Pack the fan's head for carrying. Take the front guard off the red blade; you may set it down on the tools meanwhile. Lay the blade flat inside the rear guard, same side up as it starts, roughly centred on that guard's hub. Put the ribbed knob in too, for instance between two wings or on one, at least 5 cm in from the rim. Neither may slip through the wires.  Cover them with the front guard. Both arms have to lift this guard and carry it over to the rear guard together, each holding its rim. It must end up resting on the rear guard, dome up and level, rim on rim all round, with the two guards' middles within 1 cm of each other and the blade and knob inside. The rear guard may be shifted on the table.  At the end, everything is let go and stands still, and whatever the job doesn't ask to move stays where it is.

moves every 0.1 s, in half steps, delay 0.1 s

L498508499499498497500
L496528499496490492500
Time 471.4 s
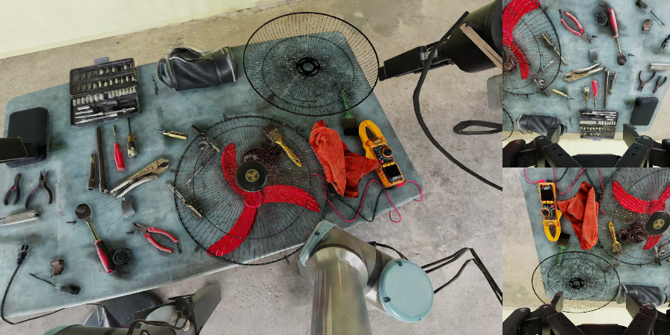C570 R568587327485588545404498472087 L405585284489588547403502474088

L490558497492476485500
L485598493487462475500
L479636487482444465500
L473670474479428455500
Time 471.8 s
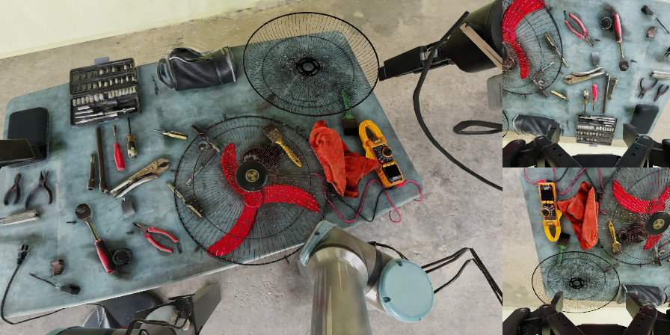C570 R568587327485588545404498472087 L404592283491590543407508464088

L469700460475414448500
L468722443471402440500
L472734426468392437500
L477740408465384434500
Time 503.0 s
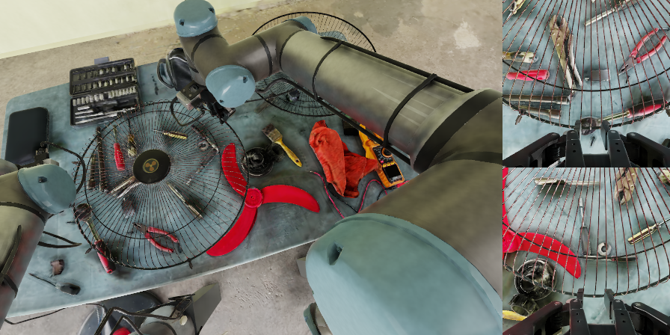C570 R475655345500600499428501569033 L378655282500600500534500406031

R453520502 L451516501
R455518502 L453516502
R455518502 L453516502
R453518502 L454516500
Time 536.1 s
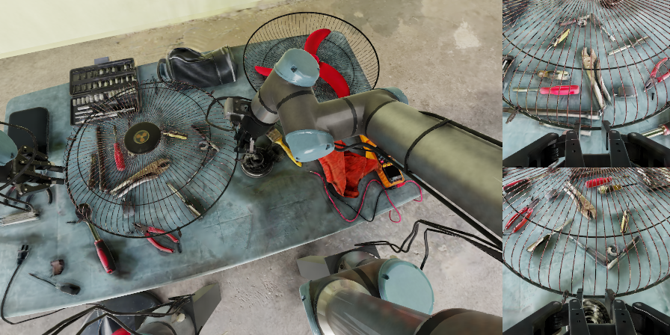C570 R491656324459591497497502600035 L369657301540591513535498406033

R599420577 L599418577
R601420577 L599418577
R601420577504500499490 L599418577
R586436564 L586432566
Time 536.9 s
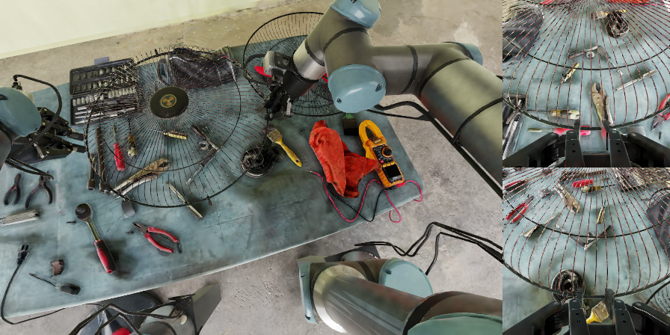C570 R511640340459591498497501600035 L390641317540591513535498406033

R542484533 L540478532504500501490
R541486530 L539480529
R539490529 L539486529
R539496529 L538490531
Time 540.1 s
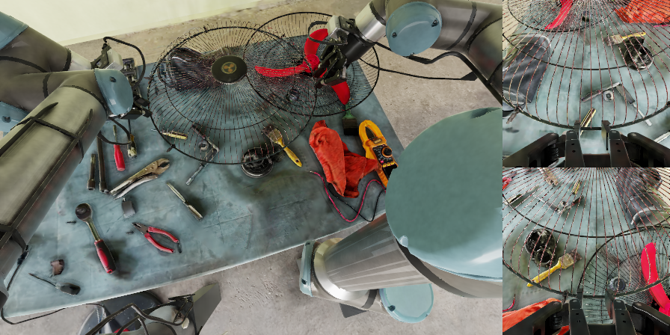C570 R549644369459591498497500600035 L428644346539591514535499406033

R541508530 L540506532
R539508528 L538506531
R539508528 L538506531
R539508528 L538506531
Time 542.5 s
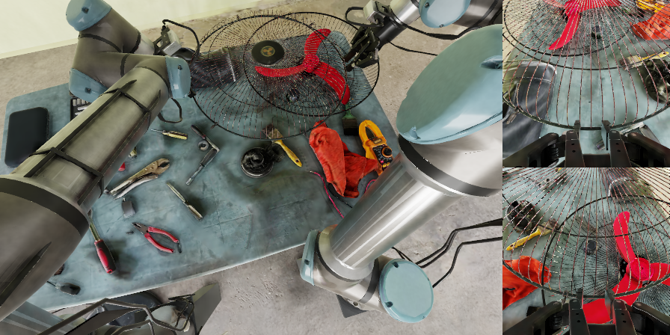C570 R577650391459591498497500600035 L455651368539591514535500406033

R541508530 L540506532
R539508528 L538506531
R539508528 L538506531
R539508528 L538506531
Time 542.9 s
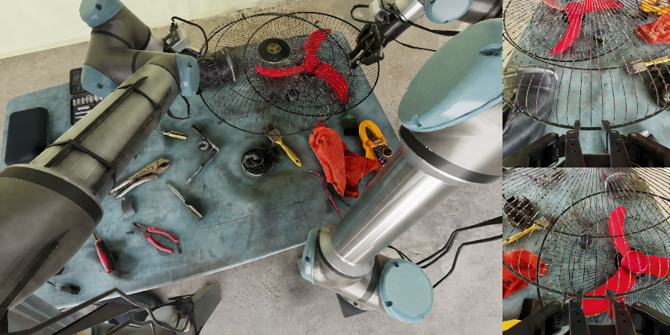C570 R581651394459591499497500600035 L460652371539591514535500406033

R539510529 L538506531
R541510530 L538506531
R541510530 L540506532
R541510530 L540506532
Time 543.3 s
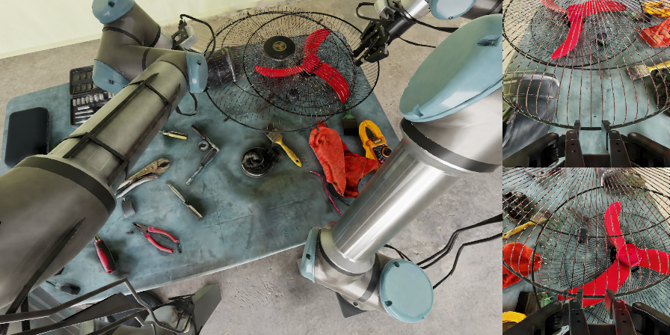C570 R585652397459591499497500600035 L464652374539591514535500406033

R541508530 L540506532
R539508528 L539506529
R539508528 L539506529
R539508528 L538506531
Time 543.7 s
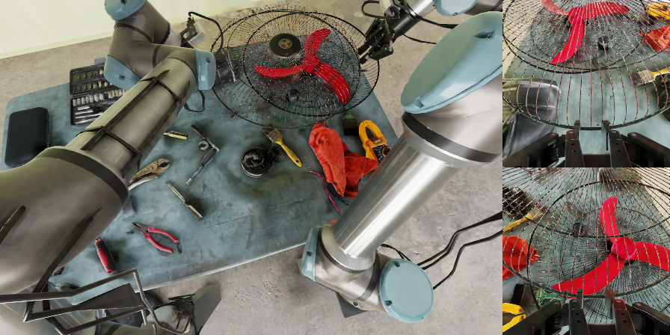C570 R590653401459591499497500600035 L468654378539591514535500406033

R539510529 L538508531
R541510530 L540508532
R541510530 L540508532
R541510530 L540506532
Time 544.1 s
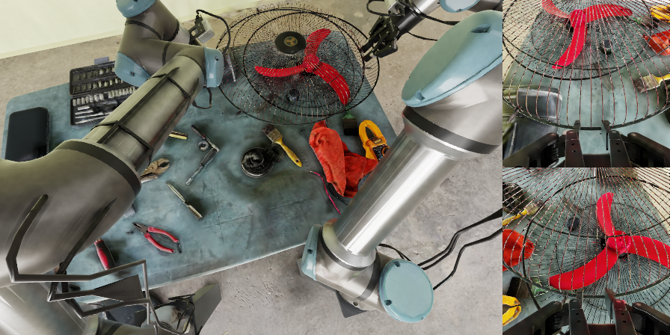C570 R595654405459591499497500600035 L474655382539591514535500406033

R541510530 L540506532
R539510528 L539506529
R539510528 L539506529
R539510528 L539506529
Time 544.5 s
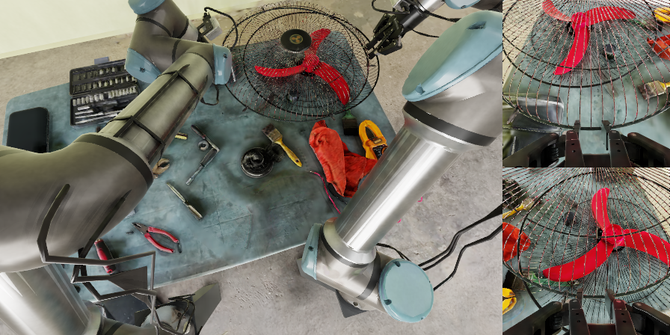C570 R600655409459591499497500600035 L478656385539591514535500406033

R539510528 L539506529
R539508529 L538506531
R541508530 L540506532
R541510530 L540506532
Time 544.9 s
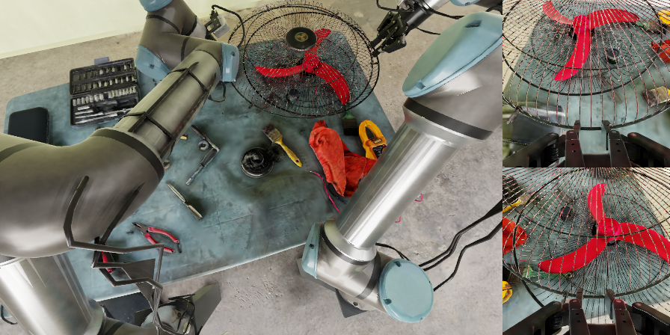C570 R604656412459591499497500600035 L483657389539591514535500406033

R541510530 L540508532
R539510528 L539508529
R539510528 L539508529
R539510528 L539508529
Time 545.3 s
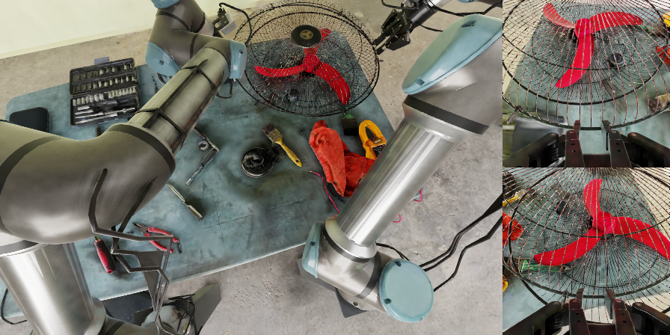C570 R609657416459591499497500600035 L487658393539591514535500406033

R539512528 L539508529
R537512527 L537510529
R536512526 L535510528
R532512523 L532508525
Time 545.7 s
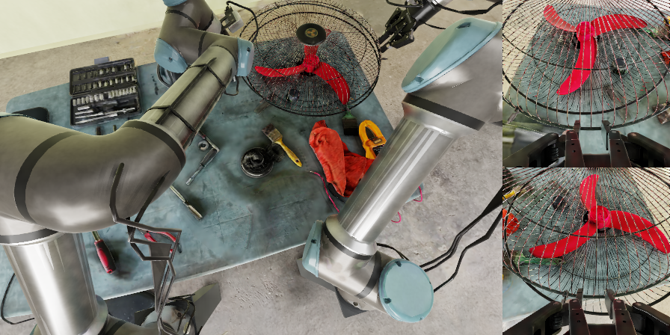C570 R613658419459591499497500600035 L491659396539591514535500406033

R530510523 L530508524
R527510519 L527506521
R522508516 L522504518
R517510512 L517508514
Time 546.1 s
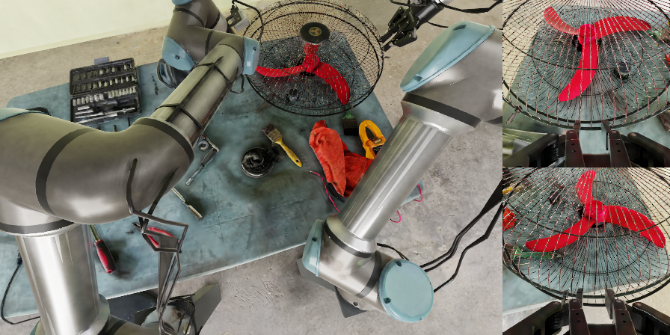C570 R616660421459591499497500600035 L495660398539591514535500406033

R514514509 L513512511
R511516506 L510514508
R509518505 L508516507
R507518504 L506514506
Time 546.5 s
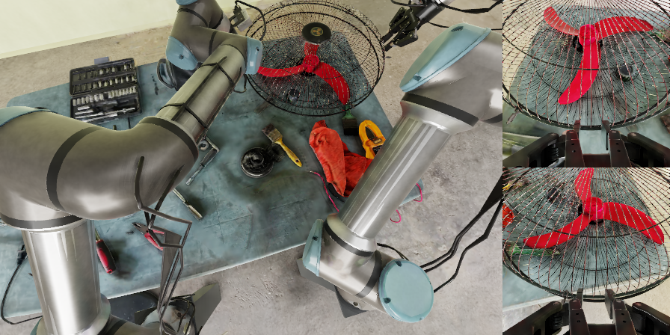C570 R618661423459591498497500600035 L497662400539591514535500406033

R507516504 L506514506
R507514504 L506512506
R505514504 L505510504
R506512502 L505510504
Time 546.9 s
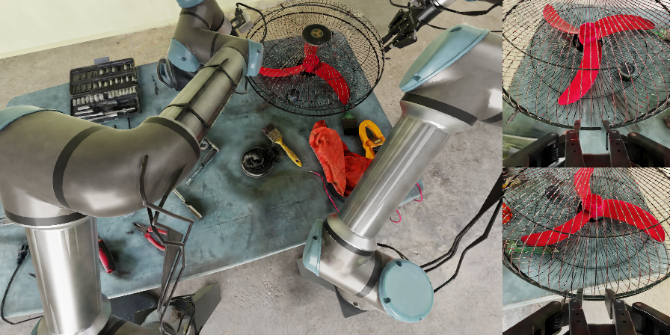C570 R619663423459591498497500600035 L497664400539591514535500406033

R506512502 L505508504
R506510502 L505508504
R504510501 L503506503
R504510501 L503506503
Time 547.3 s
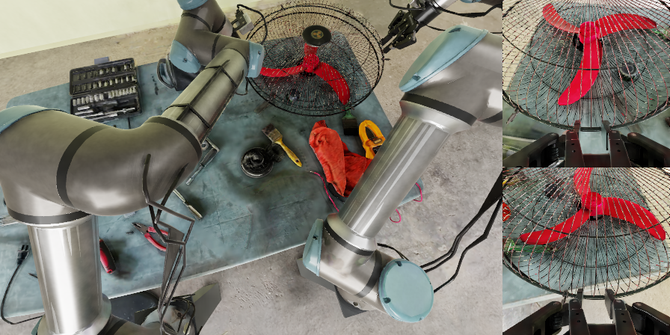C570 R619664423459591498497500600035 L498665400539591514535500406033

R504510501 L503506503
R504510501 L503506503
R504510501 L503506503
R504510501 L503506503
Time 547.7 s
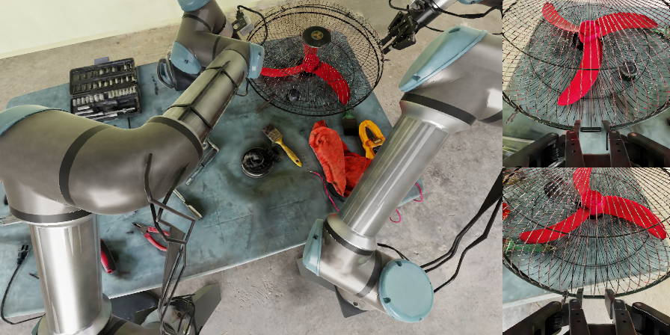C570 R620665424459591498497500600035 L498666401539591514535500406033

R504510501 L503506503
R504510501 L503506503
R504510501 L503506503
R504508501 L503504503
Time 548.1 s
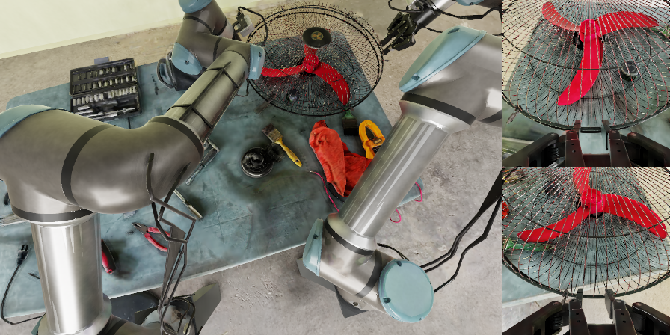C570 R620666424459591498497500600035 L498667401539591514535500406033

R504506501
R502504501
hold
hold
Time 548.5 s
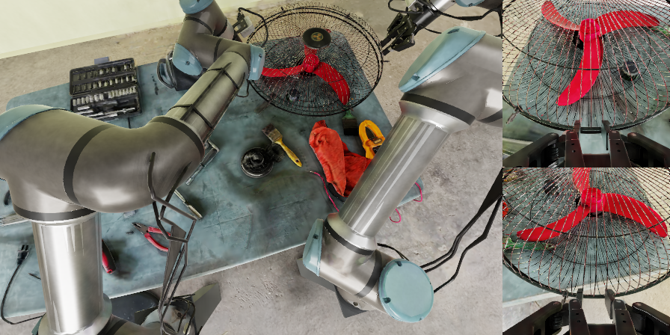C570 R620667424459591499497500600035 L499667401539591515535500406033

hold
R500504500 L499500502
R500506500 L499502502
R498506499 L497506501
R498508499 L498508499
R498508499 L496508499
R496508501 L496510499
R496510501 L496510499
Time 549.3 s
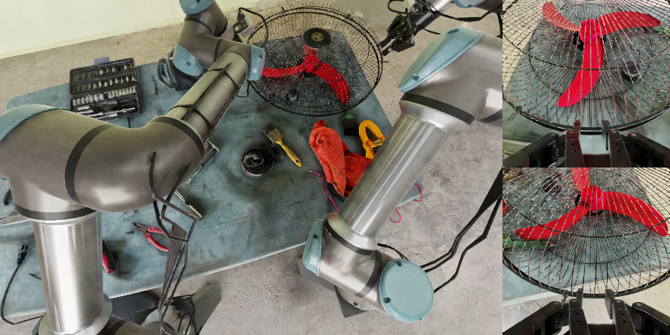C570 R620668424460591499497500600035 L499668401539591515535500406033

R496510501 L496512499
R496510501 L496512499
R496508501 L496512499
R496508501 L494512498
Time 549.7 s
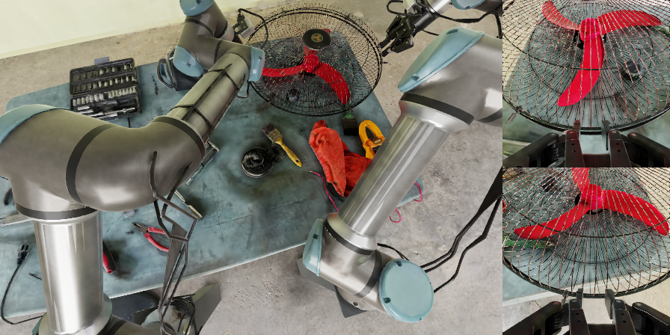C570 R620669424460591499497500600035 L499669402539591515535500406033

R494508500 L494512498
R494508500 L494512498
R494506500 L494510498
R496504501 L496508499
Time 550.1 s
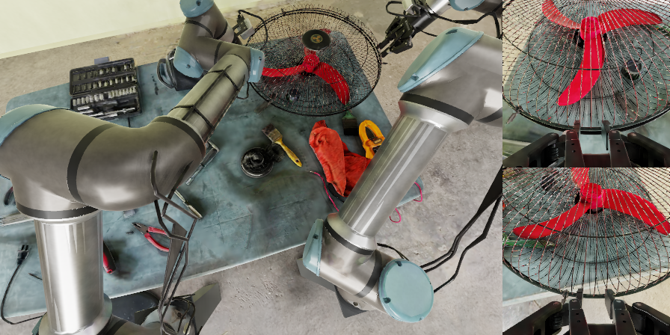C570 R620670424460592499497500600035 L498670402539591515535500406033

R496502499 L496506499
L496504499
L496504499
hold
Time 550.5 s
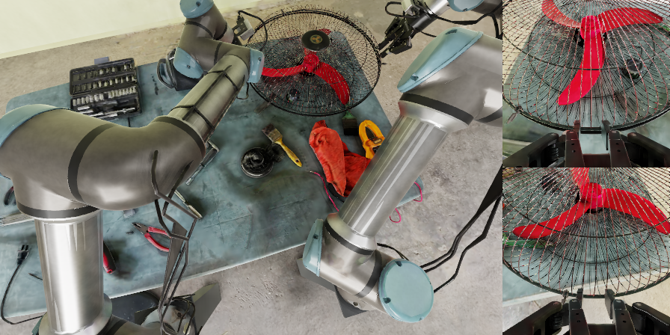C570 R620670424460591498497500600035 L498670402539591515535500406033

hold
hold
hold
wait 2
R501498503500500500514 L502498501500500500514
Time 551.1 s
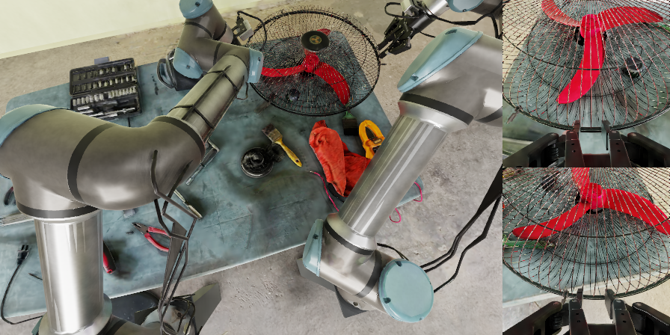C570 R619671424459591498497501600035 L498671401539591514535500406033

R501498503500500500505 L502498501500500500505
R501496503500500500505 L500498500500500500505
R502498501500500500505 L500496500500500500505
R502500501 L500496500
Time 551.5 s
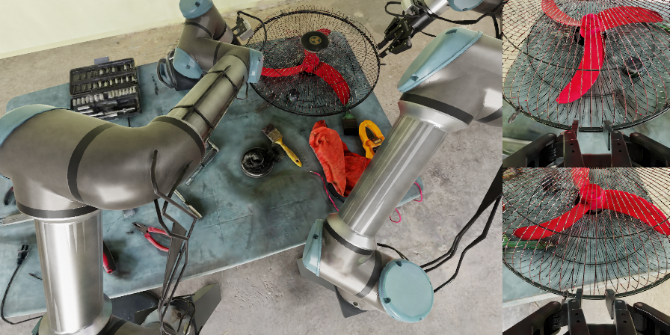C570 R619670424459591498497500600041 L498671401539591514535500406038

L500496500
R504494499 L496486499
R509486499 L492478498
R515474499 L487466496
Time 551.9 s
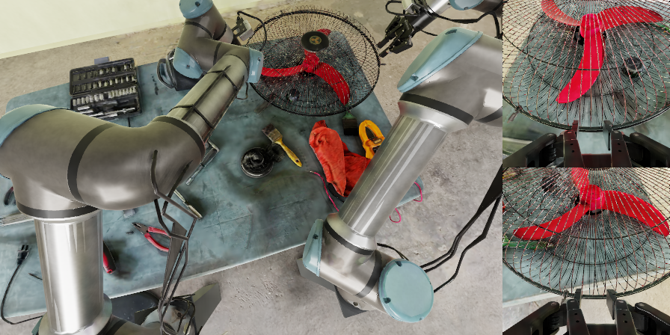C570 R620669424459591498497500600039 L498671401539591514535500406038

R519462500 L481454494
R519458494500500500540 L483450488500500500540
R518456489500500500540 L486450485500500500540
R517452480500500500540 L489446475500500500540
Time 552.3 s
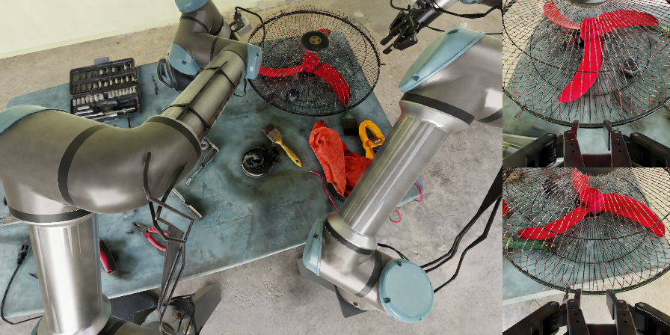C570 R622665424459591498497501600039 L496665400539591514535500406038

R516440476500500500540 L489442469500500500540
R519426468500500500533 L488430460500500500535
R523416463500500500517 L488418454500500500519
R524406457500500500508 L488410448500500500510
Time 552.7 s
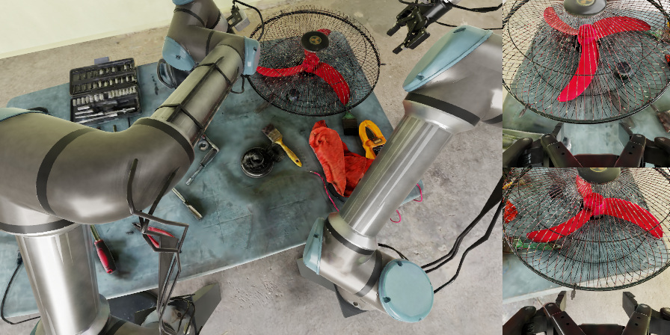C570 R624658421459591498497501600079 L495658397539591514535500406078

R526400454500500500508 L487404443500500500510
R521422463 L490426455
R515444473 L494448467
R509466484 L498470480
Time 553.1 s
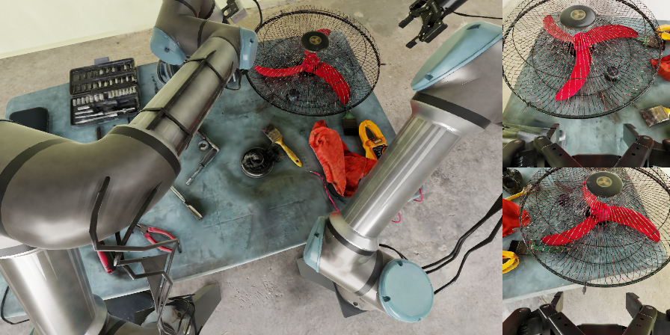C570 R626648416459591498497501600087 L493648391539591514535500406088

R504482493 L499486489
R501490496 L499494496
R501494498
R501496498 L499504502
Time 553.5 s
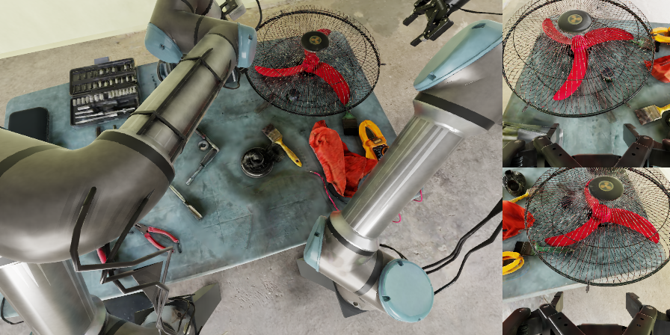C570 R627646416459591498497501600087 L493645389539591514535500406088

L501506503
L501506504
L501506503
L501506503
L501504503
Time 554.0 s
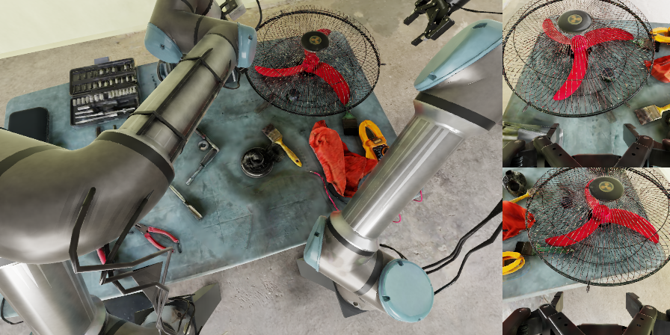C570 R627646415459591498497501600087 L493646389539591514535500406088

hold
hold
hold
hold
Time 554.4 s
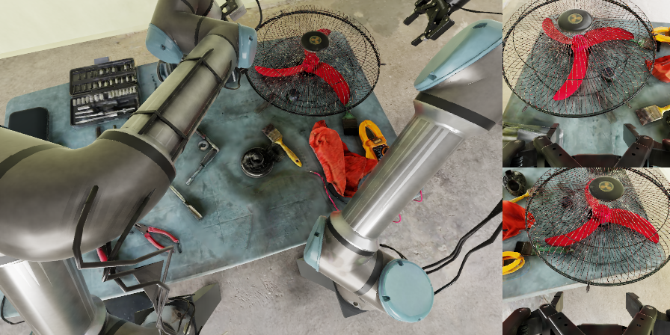C570 R627646415459591498497501600087 L493646390539591514535500406088

hold
hold
hold
hold
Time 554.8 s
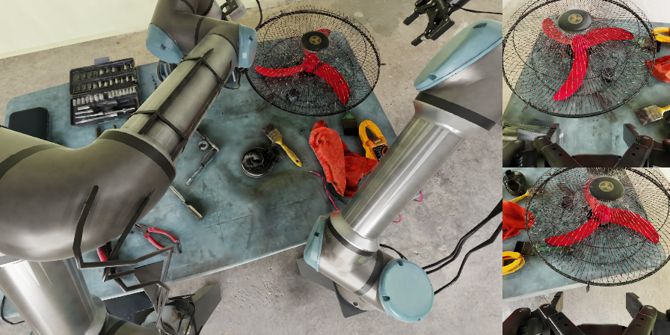C570 R627646415459591498497501600087 L493646390539591514535500406088

hold
hold
hold
hold
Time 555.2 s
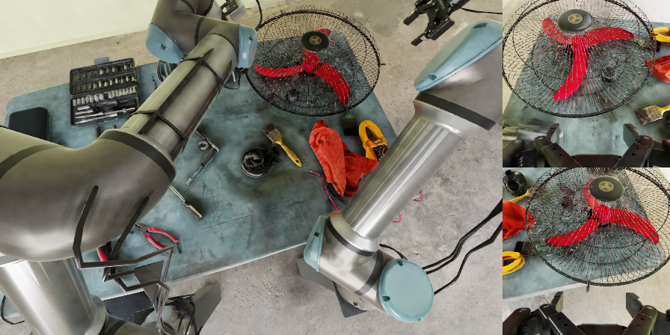C570 R627646415459591498497501600087 L493646390539591514535500406088

hold
hold
hold
hold
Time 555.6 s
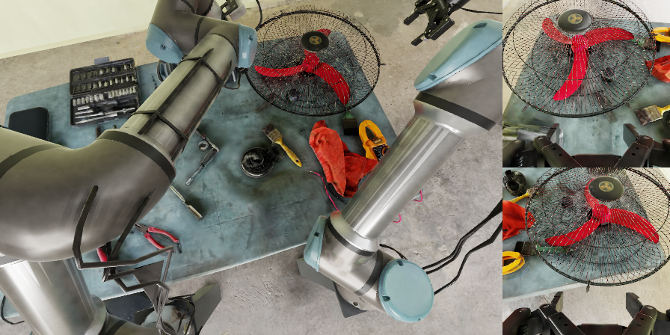C570 R627646415459591498497501600087 L493646390539591514535500406088

done
